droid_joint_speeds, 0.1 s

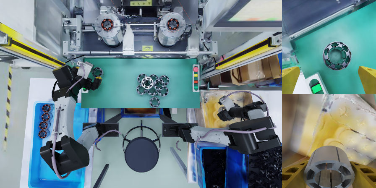R joints -70 115 58 -36 1 -103, 103 -522 152, -3 3 -100, 55 -83 -4, 60. L joints 19 79 42 -26 23 40, 311 271 282, 52 -22 -82, -44 -90 -4, 93. Camera 169 -4 1078, 5 0 -100, 0 -100 0

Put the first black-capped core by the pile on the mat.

[0.00, 0.00, 0.00, 0.00, 0.00, 0.00, 0.42, 0.02, 0.00, -0.01, 0.01, 0.06, 0.02, 0.00]
